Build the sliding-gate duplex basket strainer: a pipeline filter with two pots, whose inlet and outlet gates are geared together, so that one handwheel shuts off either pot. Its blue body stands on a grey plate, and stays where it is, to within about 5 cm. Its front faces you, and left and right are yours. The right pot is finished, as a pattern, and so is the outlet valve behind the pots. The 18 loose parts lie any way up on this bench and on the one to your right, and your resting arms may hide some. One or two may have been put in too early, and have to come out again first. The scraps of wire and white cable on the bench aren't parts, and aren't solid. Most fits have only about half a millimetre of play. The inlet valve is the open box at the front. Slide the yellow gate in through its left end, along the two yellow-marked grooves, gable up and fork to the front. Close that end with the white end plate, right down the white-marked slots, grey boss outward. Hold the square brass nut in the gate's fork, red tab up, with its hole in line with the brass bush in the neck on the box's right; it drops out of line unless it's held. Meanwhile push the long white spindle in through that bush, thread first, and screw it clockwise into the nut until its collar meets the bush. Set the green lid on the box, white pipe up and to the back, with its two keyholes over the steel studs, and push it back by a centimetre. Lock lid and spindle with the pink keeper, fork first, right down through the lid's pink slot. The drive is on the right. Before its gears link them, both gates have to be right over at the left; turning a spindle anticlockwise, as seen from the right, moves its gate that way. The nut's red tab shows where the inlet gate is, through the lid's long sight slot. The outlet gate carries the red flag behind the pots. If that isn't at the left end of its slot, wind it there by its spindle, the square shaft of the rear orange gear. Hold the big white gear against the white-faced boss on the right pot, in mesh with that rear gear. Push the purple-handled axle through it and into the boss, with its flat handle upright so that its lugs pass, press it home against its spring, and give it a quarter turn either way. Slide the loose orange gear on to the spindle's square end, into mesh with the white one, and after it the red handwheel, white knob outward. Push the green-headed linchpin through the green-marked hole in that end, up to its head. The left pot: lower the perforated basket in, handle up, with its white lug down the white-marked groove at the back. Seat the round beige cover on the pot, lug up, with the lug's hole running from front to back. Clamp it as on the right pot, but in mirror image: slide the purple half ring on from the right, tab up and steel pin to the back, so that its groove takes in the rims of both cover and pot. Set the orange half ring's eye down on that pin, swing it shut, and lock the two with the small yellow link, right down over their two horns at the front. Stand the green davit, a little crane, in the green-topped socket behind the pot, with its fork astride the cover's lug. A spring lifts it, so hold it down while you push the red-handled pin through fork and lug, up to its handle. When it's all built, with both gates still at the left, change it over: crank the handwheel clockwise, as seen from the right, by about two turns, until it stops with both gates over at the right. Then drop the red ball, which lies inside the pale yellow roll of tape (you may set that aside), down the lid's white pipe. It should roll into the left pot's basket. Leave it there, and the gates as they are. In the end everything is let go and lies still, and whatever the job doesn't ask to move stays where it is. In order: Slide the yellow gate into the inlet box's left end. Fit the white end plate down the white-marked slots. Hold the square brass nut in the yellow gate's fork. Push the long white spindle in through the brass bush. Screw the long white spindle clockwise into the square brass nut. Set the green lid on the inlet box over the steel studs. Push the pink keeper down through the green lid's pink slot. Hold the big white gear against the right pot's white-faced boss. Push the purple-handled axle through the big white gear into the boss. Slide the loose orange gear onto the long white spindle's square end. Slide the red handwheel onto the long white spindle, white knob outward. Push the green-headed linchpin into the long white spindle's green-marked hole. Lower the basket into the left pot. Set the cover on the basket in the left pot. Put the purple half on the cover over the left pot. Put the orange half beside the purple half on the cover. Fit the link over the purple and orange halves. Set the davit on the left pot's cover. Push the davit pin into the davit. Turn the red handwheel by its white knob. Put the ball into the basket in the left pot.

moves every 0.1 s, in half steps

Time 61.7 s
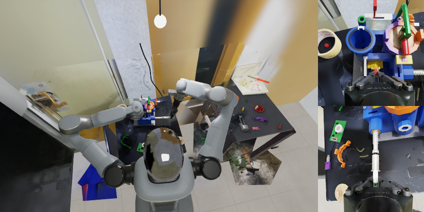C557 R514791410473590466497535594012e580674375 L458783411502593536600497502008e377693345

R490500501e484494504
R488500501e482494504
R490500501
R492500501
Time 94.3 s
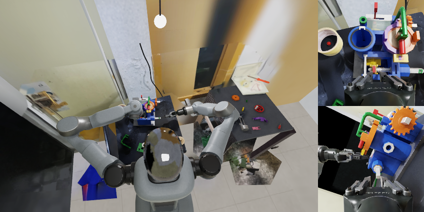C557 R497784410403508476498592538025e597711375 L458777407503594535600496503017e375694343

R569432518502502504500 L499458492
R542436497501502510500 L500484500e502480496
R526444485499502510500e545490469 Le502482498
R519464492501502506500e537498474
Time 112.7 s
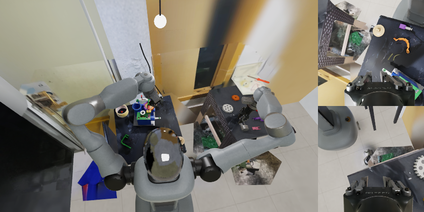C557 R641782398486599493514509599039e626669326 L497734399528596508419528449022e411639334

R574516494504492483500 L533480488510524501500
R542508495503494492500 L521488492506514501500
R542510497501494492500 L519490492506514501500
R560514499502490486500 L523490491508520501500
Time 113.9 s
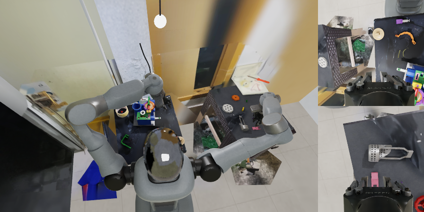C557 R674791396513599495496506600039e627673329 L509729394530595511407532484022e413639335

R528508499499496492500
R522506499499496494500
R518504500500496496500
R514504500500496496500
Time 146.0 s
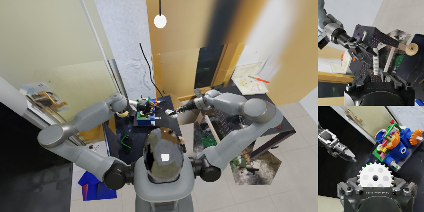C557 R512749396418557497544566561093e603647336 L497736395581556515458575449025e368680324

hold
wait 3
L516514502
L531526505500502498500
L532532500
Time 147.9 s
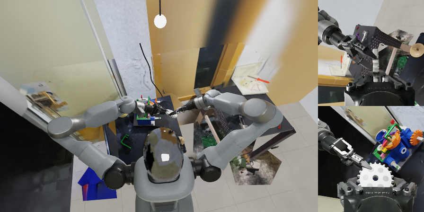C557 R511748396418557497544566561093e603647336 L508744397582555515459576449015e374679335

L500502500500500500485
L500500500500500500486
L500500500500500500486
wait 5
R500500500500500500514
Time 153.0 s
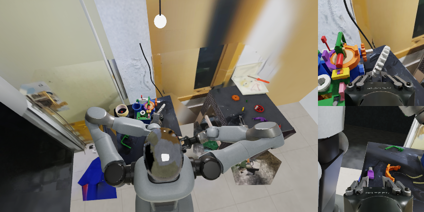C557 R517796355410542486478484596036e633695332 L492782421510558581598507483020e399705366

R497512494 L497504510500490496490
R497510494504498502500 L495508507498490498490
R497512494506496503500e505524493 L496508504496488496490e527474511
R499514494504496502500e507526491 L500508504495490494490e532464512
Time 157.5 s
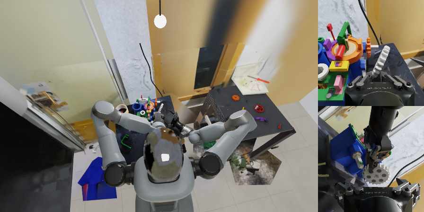C557 R502783419429504570536417542102e615712361 L491786422500562578600500500020e411695371

R495504513506504501500
R497502510506504501500e469500530
R495502511506504501500e462494535
R493502509506504499500
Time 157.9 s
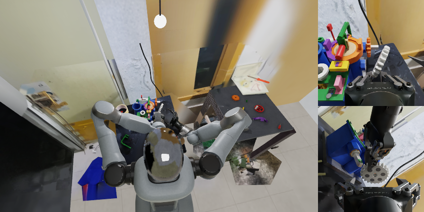C557 R501784421431501572539416538102e610712366 L491786422500562578600500500020e411695371

R495502511506504499500
R495502507
R496500502e482494516
Re483492514
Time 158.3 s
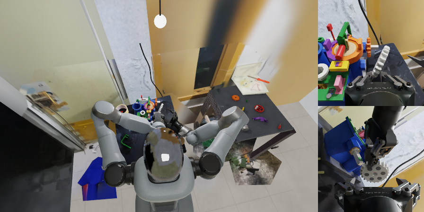C557 R501785422433499574539415535102e607713368 L491786422500562578600500500020e411695371

R496498498
R500496500
R500496500
hold
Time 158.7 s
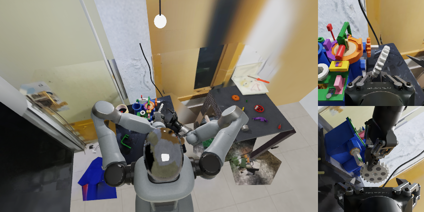C557 R501784422432499574539415535102e606712369 L491786422500562578600500500020e411695371

hold
R486500516
R475500527498498502500
R471500528
R478502523e467492524
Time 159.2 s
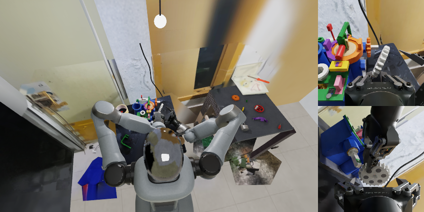C557 R497784427432499573540416536102e603712371 L491786422500562578600500500020e411695371

R482502518e465488524
R483498514
R489500513
R491500511
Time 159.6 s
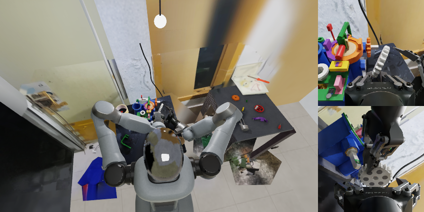C557 R494784430432499573540416536102e598711374 L491786422500562578600500500020e411695371

R493500507
R493502505e481492512
R491502507e477490513
R491498507
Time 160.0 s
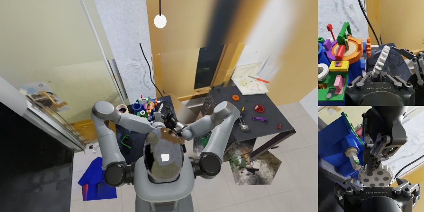C557 R493785431432499573540416536102e595710376 L491786422500562578600500500020e411695371

R495498507
R496500504
R496500502500500500474
R498500500498500500474
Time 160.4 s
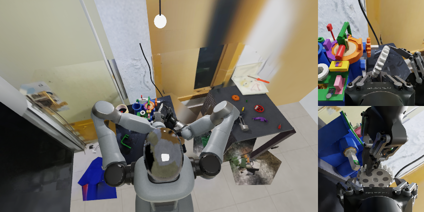C557 R492784431432499573540416536094e595710376 L491786422500562578600500500020e411695371

R498500500498500500481
R498500500500500500483
R498500500500500500483
R498500500500500500483
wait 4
L500500500500500500515
L500500500500500500515
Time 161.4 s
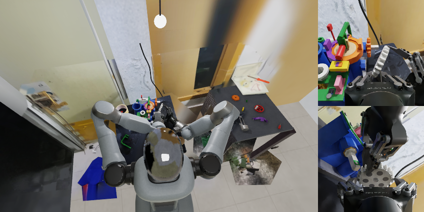C557 R492784432432500573540416536093e595710376 L491786422500562578600500500025e411695371

L500500500500500500512
hold
hold
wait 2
R498504498497488492490
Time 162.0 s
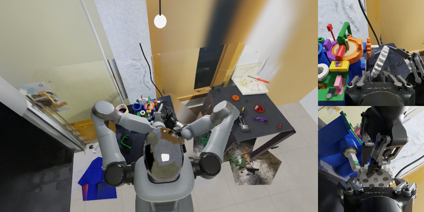C557 R491785431430501572538416538093e595709376 L491786422500562578600500500033e411695371

R494508497492478485490
R497500506494478483490
R494500505494476485490 Le512478501
R499498506497486490490 Le514474500
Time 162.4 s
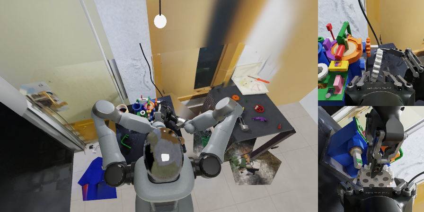C557 R490787431421513559522415548093e595699375 L491786422500562578600500500033e412693371

R499498506499488490490e488464501
R492506497494480487490 L496502500
R494500505497484488490
R497498506499484488490
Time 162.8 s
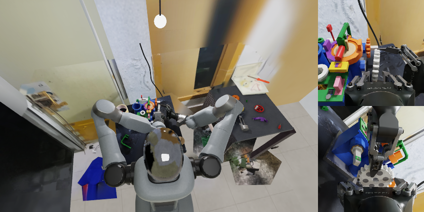C557 R489788430416522549509416553093e593693376 L491786423500562578600500500033e413692371

R494504499494480487490
R497498506497486490490 Le508486501
R499496508 Le508486501
hold
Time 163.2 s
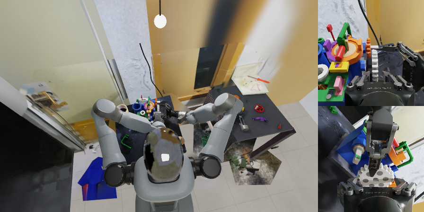C557 R488789430413528541500416555093e591689376 L491786423500562578600500500033e413690371

hold
hold
L500502500500500500467
L500500500500500500467
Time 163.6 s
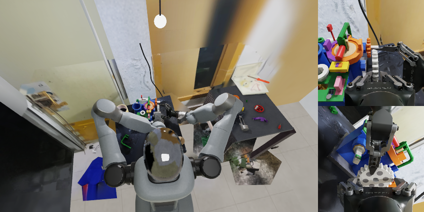C557 R488789430413528541500416555093e591689376 L491786423500562578600500500021e414690371

L500500498500500500479
L502500498500500500486
L502500498500500500486
L502500498500500500486
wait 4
R500498500500500500514
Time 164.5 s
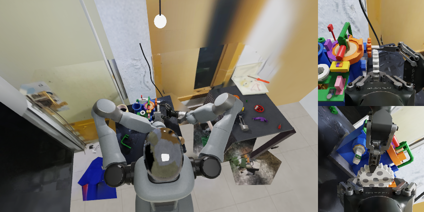C557 R488789430413528541499417555093e591689376 L491786423499562578600500501015e414690371

R500498500500500500510
R500500500500500500508
hold
R502504498
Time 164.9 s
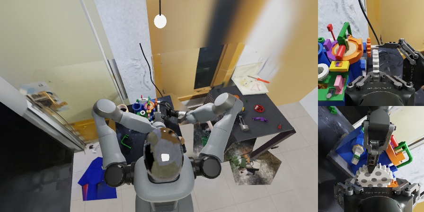C557 R488788431413528541500416555102e591688375 L491786422499562578600500500015e414690371

R502504498
R502504498
R511500493
R521496488
R550468476
R573442465
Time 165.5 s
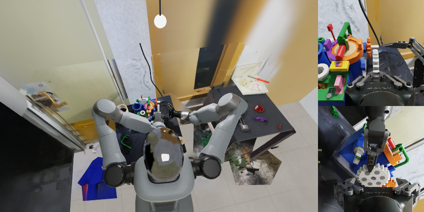C557 R495784427413528541499416555102e596684372 L491786422499562578600500501015e414690371

R552420478500502500460
R515408492500502500460
R496438496502500502460
R500480496500500500462
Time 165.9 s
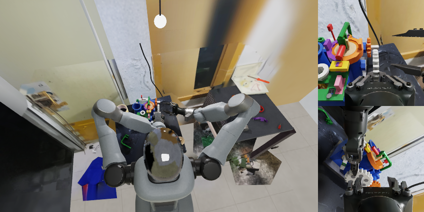C557 R498771426413527542500416554061e602674363 L491786422499562578600500501015e414690371

R502502496498500500474
R500500500500500500486
hold
hold
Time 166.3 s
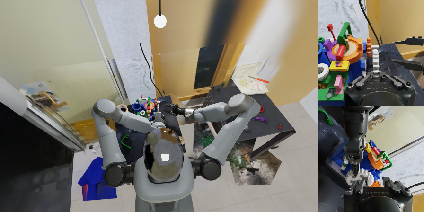C557 R499771425413527542500416555036e602673362 L491786422499562578600500501015e414690371

hold
R507514489496500496500e504500496
R525544453485498490500e517498486
R545580404468496482500e531496472
R558600356453496479500e542496461
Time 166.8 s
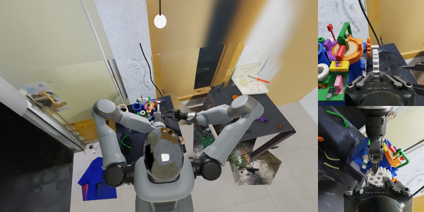C557 R505783412416542534491427567035e606673359 L491786422499562578600500501015e414690371

R557596316447494480500e547498452
R550582285442490483500e550500448
R535554279442488487500e548502448
R519524295449488492500e541504451
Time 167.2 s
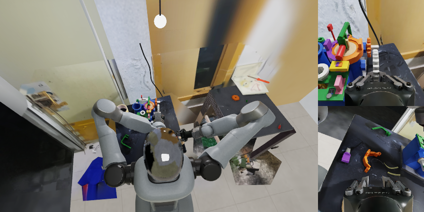C557 R515799369421561506477461589035e615673350 L491786422499562578600500501015e414690371

R505504334459490497500e532504462
R500496397476494499500e519504476
R499494460490498501500e507500489
R499496492
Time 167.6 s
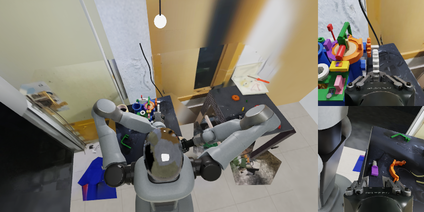C557 R515799351422562494473475593035e619674345 L491786422499562578600500501015e414690371

hold
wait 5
L498498502
L496498502498500502490
L492498501
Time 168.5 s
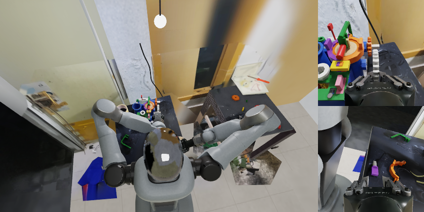C557 R515799351422562494473475593035e619674345 L490787422499563578600501501015e413690371

L488494503
L488496501
L488498499e498484496
L488500499e497482494
